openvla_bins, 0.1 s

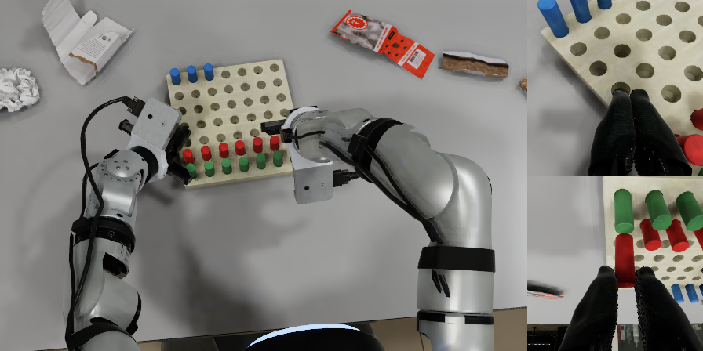R 44 -62 961, -12 -7 99, -98 16 -11, 12. L -122 -65 1021, 41 -45 79, 86 49 -17, 0. Camera 963, 0 -34 -94

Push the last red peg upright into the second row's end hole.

129 133 131 124 129 127 0 128 128 128 128 128 128 0
